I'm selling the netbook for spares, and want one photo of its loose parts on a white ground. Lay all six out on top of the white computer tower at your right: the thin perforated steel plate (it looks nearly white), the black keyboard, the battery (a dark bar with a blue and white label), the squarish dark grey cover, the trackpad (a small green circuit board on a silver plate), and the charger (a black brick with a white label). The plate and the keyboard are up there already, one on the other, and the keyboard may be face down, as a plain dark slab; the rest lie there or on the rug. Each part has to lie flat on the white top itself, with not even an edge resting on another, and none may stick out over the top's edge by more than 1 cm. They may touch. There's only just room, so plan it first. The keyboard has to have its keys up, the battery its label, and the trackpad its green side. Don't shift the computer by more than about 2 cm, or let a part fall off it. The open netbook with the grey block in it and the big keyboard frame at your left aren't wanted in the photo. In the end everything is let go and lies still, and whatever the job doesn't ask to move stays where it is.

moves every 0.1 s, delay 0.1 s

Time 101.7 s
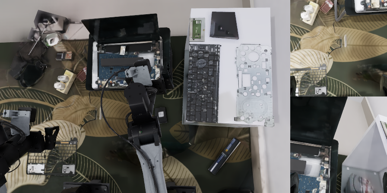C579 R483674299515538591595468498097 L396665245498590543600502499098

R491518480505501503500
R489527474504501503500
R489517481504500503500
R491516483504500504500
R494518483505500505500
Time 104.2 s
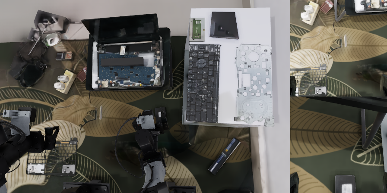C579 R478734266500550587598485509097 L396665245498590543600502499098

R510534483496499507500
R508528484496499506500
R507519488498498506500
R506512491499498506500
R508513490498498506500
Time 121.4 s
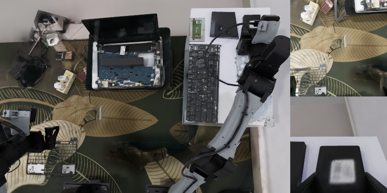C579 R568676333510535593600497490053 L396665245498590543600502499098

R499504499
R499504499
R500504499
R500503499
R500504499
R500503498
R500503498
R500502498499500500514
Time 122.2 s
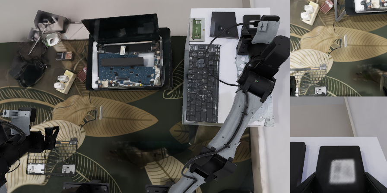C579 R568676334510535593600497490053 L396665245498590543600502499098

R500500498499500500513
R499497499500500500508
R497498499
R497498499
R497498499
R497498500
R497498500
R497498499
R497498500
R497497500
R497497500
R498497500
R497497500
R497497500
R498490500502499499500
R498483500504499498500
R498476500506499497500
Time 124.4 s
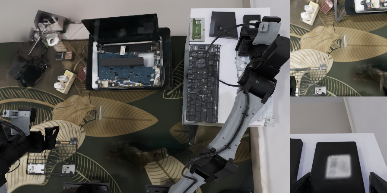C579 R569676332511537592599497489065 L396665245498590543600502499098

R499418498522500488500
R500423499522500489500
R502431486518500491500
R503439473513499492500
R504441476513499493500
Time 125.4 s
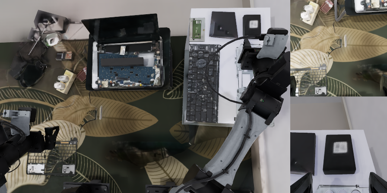C579 R568665316512538592599496488065 L396665245498590543600502499098

R503459463507499496500
R503459461508500496500
R503459460508500495500
R502462462508500495500
R503461461508500495500
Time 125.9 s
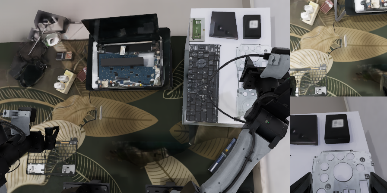C579 R567664297513546588599500486065 L396665245498590543600502499098

R503463461508500495500
R503466462508500495500
R503467461508500495500
R502469461508500495500
R501470462508500495500
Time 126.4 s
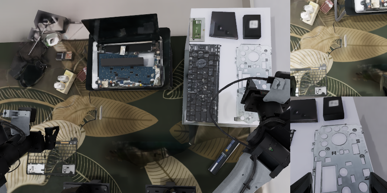C579 R567664282514550585598503483065 L396665245498590543600502499098

R501472461508501494500
R501474461508501494500
R501476460508501494500
R503474475509500493500
R502476476508500493508
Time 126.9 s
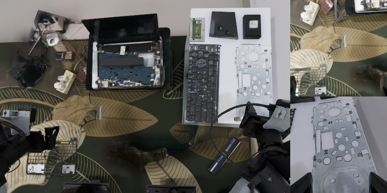C579 R566665263516554583597505477065 L396665245498590543600502499098

R502480474508500493508
R501485465507501494505
R504481473508501493500
R503483476508501492506
R503488476507501492506
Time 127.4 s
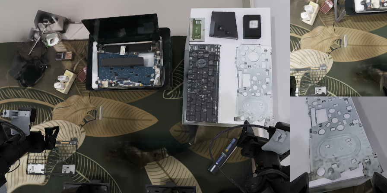C579 R565668251519556580596507473076 L396665245498590543600502499098

R503496469505502492500
R506489477506501491500
R505493481506501490506
R505499482506502490506
R506507478504503491500
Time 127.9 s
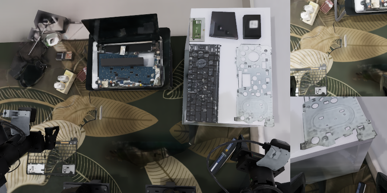C579 R562677239520561577594510468085 L396665245498590543600502499098

R511497485506503489500
R513498490505503488506
R513505491504503487506
R515513488503505487500
R518504492504505486500
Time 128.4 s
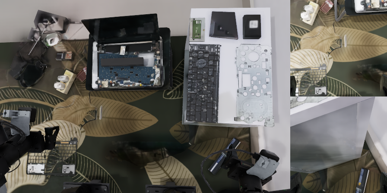C579 R559689230521565573592512463090 L396665245498590543600502499098

R521505494503505485506
R523507495502505484506
R523516493501506485500
R524507495502506485500
R525506496502506484500
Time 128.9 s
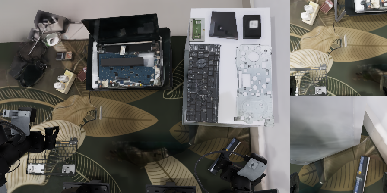C579 R557704225523571567590511457096 L396665245498590543600502499098

R526508497502507484500
R525516496501508485500
R526508498502507486500
R528507499502507486500
R529510499502507486500
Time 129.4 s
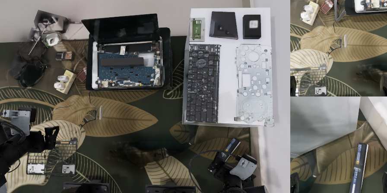C579 R556715222527574561588507453096 L396665245498590543600502499098

R526521497501508488500
R525513499502507488500
R527511499502508487500
R529512500502508487500
R527520498500509488500
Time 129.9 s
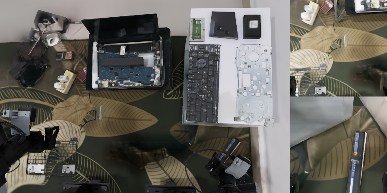C579 R555730218529579554585504448096 L396665245498590543600502499098

R527512500502508489500
R528511499502508487500
R529512500502508487500
R526519498501508488500
R527512500501507488500
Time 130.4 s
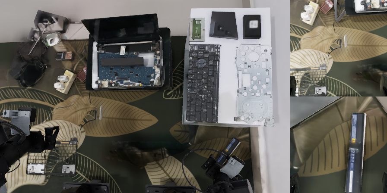C579 R552745213528585545582504442096 L396665245498590543600502499098

R530506502502507487500
R532502504503506486500
R529503504504506487500
R526502504504505488500
R528498506504505488500
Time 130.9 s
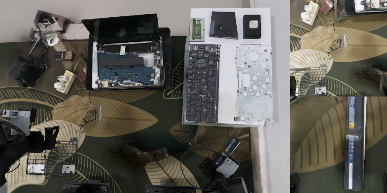C579 R551754210529587539579501439096 L396665245498590543600502499098

R529495507505504487500
R529494507505504488500
R526494507505504488500
R526495507505504489500
R525495506504504489500
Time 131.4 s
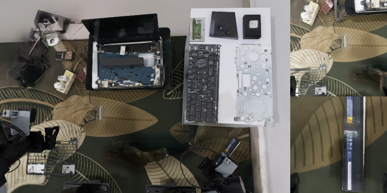C579 R551757209530588537578500438096 L396665245498590543600502499098

R526493507505504489500
R526490508505504489500
R526488509506503489500
R526488509506503489500
R525488510506503489500
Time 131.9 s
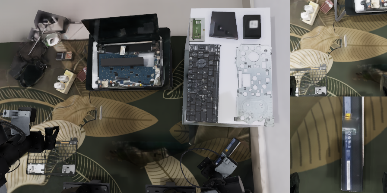C579 R552758209531588536577499437096 L396665245498590543600502499098

R525488510506503490500
R523489509505502490500
R519490508505501492500
R516492506504501493500
R512493505503500495500
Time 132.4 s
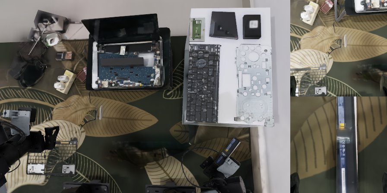C579 R556757210537585538576496435096 L396665245498590543600502499098

R508495504502500497500
R504497503
R503498502
hold
hold
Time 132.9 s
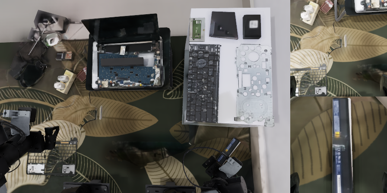C579 R558755211540583539576495435096 L396665245498590543600502499098

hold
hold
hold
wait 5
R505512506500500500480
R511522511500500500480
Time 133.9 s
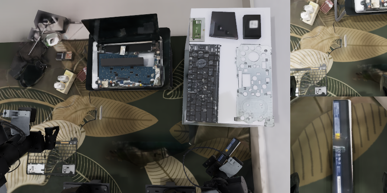C579 R558756211539583539576495435087 L396665245498590543600502499098

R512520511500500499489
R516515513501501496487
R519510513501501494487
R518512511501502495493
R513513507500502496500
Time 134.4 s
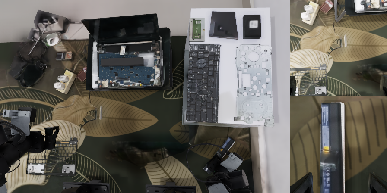C579 R561765215536584540577498436064 L396665245498590543600502499098

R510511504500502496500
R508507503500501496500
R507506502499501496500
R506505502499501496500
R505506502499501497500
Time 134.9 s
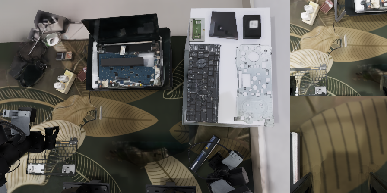C579 R563769216537584540576497435064 L396665245498590543600502499098

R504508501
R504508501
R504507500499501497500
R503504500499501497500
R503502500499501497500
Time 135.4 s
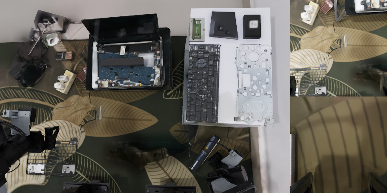C579 R563772217538583540576497435064 L396665245498590543600502499098

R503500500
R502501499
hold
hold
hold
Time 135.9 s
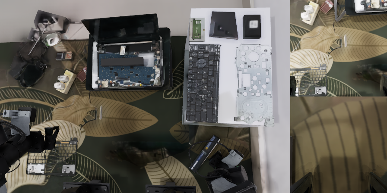C579 R564772217539583540576496435064 L396665245498590543600502499098

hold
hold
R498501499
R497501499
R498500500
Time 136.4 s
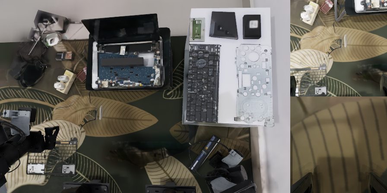C579 R564772217540583539575494434064 L396665245498590543600502499098

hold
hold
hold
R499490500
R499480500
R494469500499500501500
